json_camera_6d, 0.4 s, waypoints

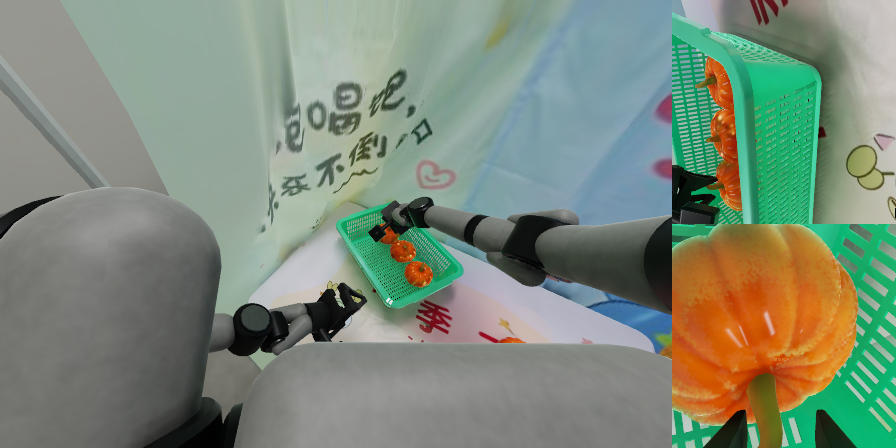R 204 1 847, 4 26 96, -60 -76 23, 27. L 36 204 551, 73 15 67, -52 75 40, 89. Base. Camera 686, 1 -69 -72
{"right": {"position": [0.204, 0.001, 0.847], "rotation": [-0.796, 0.592, -0.126, -0.604, -0.761, 0.235], "gripper": 0.027}, "left": {"position": [0.036, 0.204, 0.551], "rotation": [0.444, 0.646, -0.621, -0.525, 0.749, 0.404], "gripper": 0.089}, "base": [0.000, 0.000, 0.000]}

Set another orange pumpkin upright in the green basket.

{"right": {"position": [0.202, -0.007, 0.796], "rotation": [-0.797, 0.590, -0.129, -0.603, -0.762, 0.236], "gripper": 0.028}, "left": {"position": [0.036, 0.205, 0.551], "rotation": [0.442, 0.646, -0.623, -0.527, 0.749, 0.402], "gripper": 0.090}, "base": [0.000, 0.000, 0.000]}
